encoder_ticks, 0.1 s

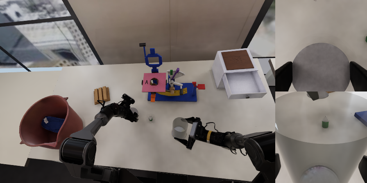R joints 21 107 -24 -56 -63 9, 249 -41 75, 31 88 -37, 95 -33 0, 99. L joints -4 92 -46 -25 29 49, 334 233 71, 35 -21 -91, -54 -84 -1, 75. Camera -6 1 892, 50 22 -84, 12 -98 -18
2286,3269,1777,1411,1336,2156,99,2004,3096,1521,1759,2373,2609,75

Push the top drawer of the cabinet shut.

2254,3251,1791,1374,1333,2165,100,2034,3145,1556,1682,2307,2676,34
